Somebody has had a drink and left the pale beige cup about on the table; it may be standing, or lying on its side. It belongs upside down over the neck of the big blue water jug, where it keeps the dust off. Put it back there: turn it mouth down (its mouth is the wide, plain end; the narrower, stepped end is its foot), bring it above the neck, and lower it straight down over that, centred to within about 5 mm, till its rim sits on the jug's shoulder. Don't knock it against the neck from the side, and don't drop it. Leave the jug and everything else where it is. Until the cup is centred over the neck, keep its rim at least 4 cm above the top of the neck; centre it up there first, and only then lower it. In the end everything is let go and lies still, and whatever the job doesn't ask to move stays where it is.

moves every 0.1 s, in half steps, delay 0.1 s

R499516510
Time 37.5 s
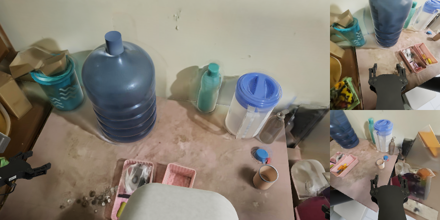C554 R620683303481557580597501522073e591677192 L405684335542558570586498450073e397655211

R496532520498500502500
R485560537494500502500e508494501
R478580550492500503500e513498507
R454594556490496503500
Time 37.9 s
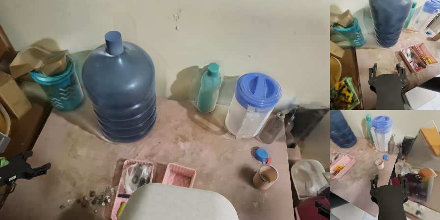C554 R619694310482559579598503521073e592678194 L405684335542558570586498450073e397655211

R445594563492494501500
R435584565494492498500
R431576566496492496500
R438558557498492496500
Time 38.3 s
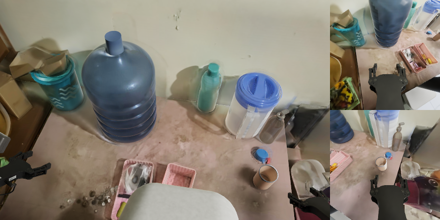C554 R608711323481563575597502523073e595682199 L405684335542558570586498450073e397655211

R446546548498492496500
R464532533500494498500
R476522522500496500500
R491512511
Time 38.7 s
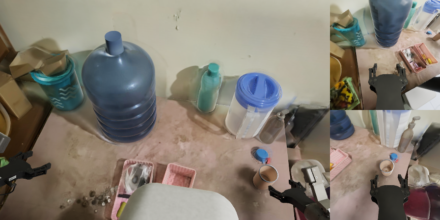C554 R600718330479564574596500527073e597685203 L405684335542558570586498450073e397655211

R496504502
hold
hold
R498506506
R497512514
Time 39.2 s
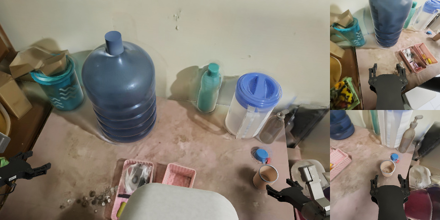C554 R600719331479564574596500527073e597686205 L405684335542558570586498450073e397655211

R492522527
R489528535
R485532537
R485532539
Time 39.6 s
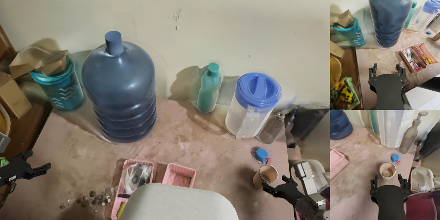C554 R598724337479564574596500527073e598688209 L405684335542558570586498450073e397655211

R489528533
R492522525
R495514516
R497510512
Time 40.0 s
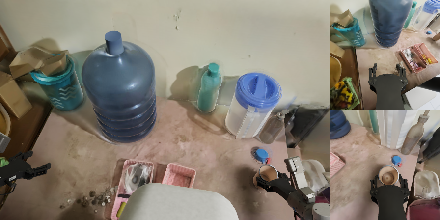C554 R596729342479564574596500528073e599691214 L405684335542558570586498450073e397655211

R498506506500500498491
R500502502500500500491
R498500502500500500482
R498500502500500500482
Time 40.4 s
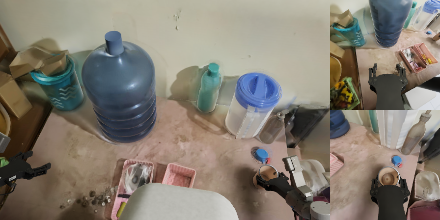C554 R596730343479564574596500528064e599691215 L405684335542558570586498450073e397655211

R500500500500500500482
R500500500500500500491
R500500500500500500491
R500500500500500500491
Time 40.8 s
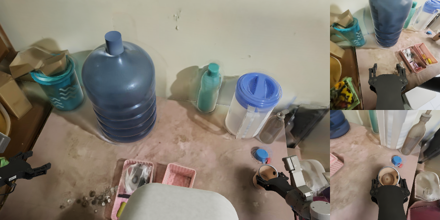C554 R596730343479564574596500528064e599691215 L405684335542558570586498450073e396655212

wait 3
R498482500 L512496505500502494500
R498464500 L527492510499504486500
R488428503516490505490 L554484520498506472500e486540529
R480406502531482510490 L572478526497508462500e483548539
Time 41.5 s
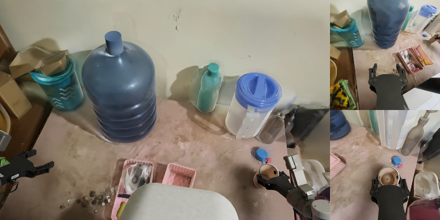C554 R594722343476560576595500530064e598691214 L411683336549555568585488448073e395658215

R472400496539480511490 L595468533500512454500
R462396497545478513490 L603470532498514450500
R450396496547476514490 L608472528496514448500
R446400496545476517490 L606472524496514448500
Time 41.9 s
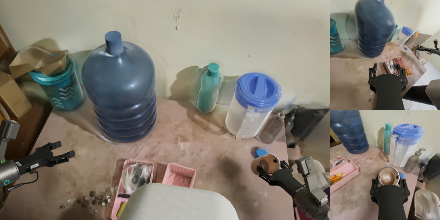C554 R586700343457531585589496546064e595692211 L431676343571534562570459442073e392666223

R440404497545476517490 L610470519496514448500
R438404499547478514490 L612470517498514448500
R430408497547476516490 L611470513498514448500
R426410498547474516490 L611470511496514446500
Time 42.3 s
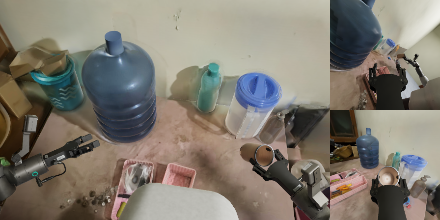C554 R572680342441496580580487558064e590697214 L453670346584505554544435438073e391674231

R422414500545476517490 L611468505496516446500
R420416502545476517490 L611468503496516448500
R416418503547474516490 L608468502496514448500
R412418503547474516490 L606466500496514446500
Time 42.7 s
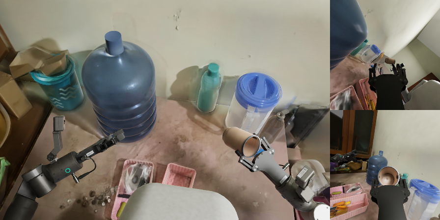C554 R556663342430465562571474565064e584703226 L475663348585474546510423437073e396685240

R408422503547474516490 L604464496496514444500
R408424505547472516490 L602462494498514444500
R408432509545474517490 L594462493498514448500
R409436511545476517490e479500612 L588464491496514452500
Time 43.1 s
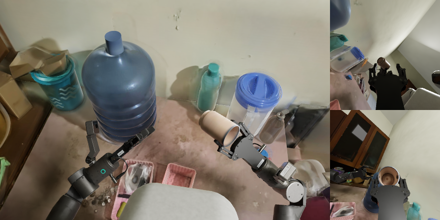C554 R537648342426440532562458566064e578708245 L495656347572444540474424440073e409699248

R421452510531482512490e495492587 L570470493497510460500
R431466511518486505490 L554476494498508468500
R451478510508494503490 L534484495498506480500
R467484509 L522490496499504488500
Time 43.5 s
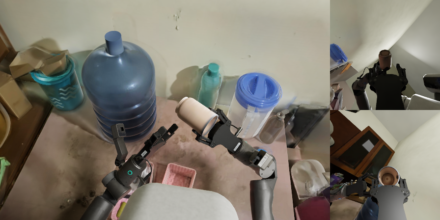C554 R523640344428432514559450564064e575708259 L506651345560429537454431444073e423707252

R486494503e517494507 L510496499502502494500
R496496498e522494504 L504498502
hold
hold
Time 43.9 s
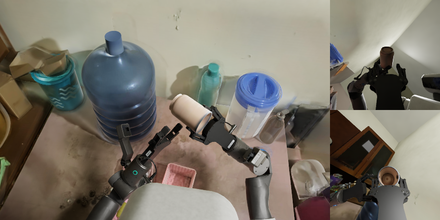C554 R522639345428432514559451564064e575707260 L507651345559428536452433444073e426708254

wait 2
L504492504
L507486508
L511470515
L516460521
